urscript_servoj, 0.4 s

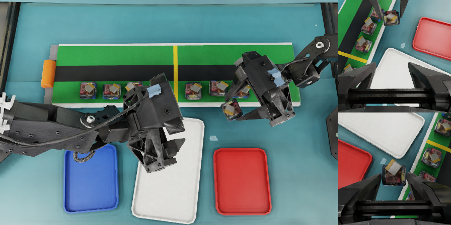R joints -28 -8 53 -117 -36 77, 53 -142 93, -28 59 -75, 90 43 0, 42. L joints -8 7 26 -132 -25 114, 2 -10 133, 23 -66 -72, -94 -33 0, 57. Camera -133 0 685, 28 0 -96, 0 -100 0
servoj([-0.4896, -0.1418, 0.9198, -2.0395, -0.6296, 1.3380]) # right
rq_move(93) # right
servoj([-0.1458, 0.1180, 0.4479, -2.3089, -0.4315, 1.9938]) # left
rq_move(32) # left

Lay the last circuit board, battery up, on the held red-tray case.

servoj([-0.6703, -0.2874, 1.0705, -2.0255, -0.6148, 1.3384]) # right
rq_move(255) # right
servoj([-0.1534, -0.0967, 0.7094, -2.4663, -0.2958, 2.2445]) # left
rq_move(29) # left
